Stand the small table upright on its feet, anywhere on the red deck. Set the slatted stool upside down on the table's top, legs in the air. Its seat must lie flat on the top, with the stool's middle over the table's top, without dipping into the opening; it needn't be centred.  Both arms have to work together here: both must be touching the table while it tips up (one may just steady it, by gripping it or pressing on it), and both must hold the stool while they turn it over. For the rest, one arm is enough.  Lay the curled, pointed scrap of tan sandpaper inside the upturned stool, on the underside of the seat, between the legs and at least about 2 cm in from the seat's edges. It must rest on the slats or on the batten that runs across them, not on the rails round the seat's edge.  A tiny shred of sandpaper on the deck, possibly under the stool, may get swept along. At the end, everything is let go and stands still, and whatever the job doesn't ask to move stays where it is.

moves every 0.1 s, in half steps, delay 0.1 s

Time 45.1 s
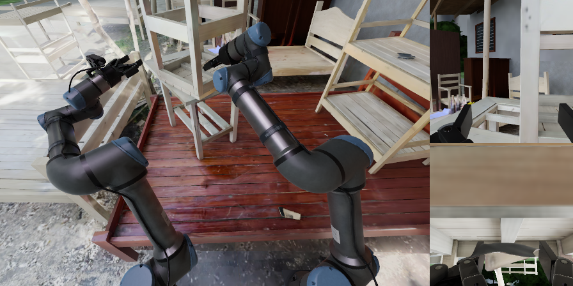C546 R489597467440559555432500427059 L411581461557483580581498442088

R471522524
R480514517
R485510512
R493506507
R495504505
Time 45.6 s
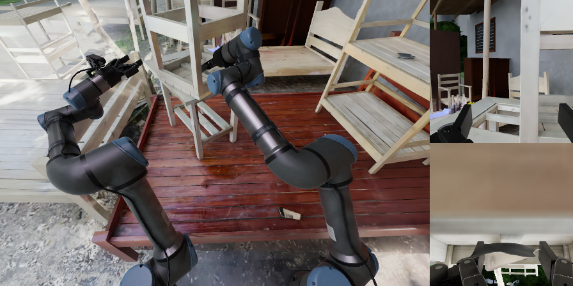C546 R484601471440558555432500427059 L411581461557483580581498442088

R496502502
R496502500
hold
hold
hold
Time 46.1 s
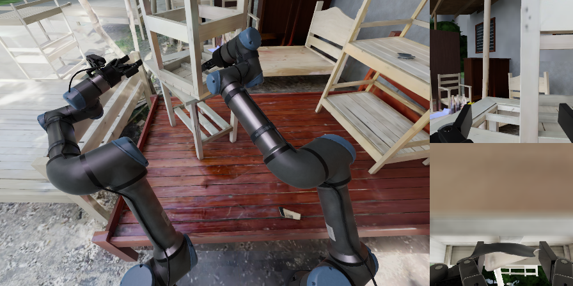C546 R483601472440559555432500427059 L411581461557483580581498442088

hold
R500500500500500500514
R500500500500500500506
R500500500500500500517
R502500500500500500513
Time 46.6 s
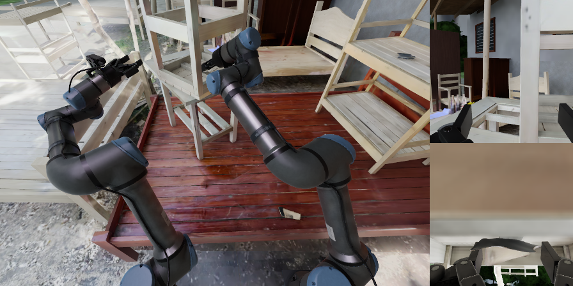C546 R483601472440559555432499427065 L411581461557483580581498442088

R504498498500500500509
R505496495
R513488488
R520482481
R536470467
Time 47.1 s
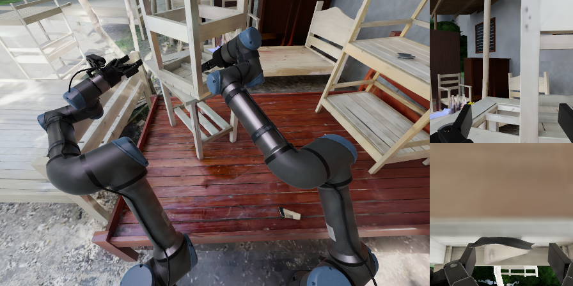C546 R484601470440559555432499427076 L411581461557483580581498442088

R549460458
R571442437
R585430423
R598422412
R600420409
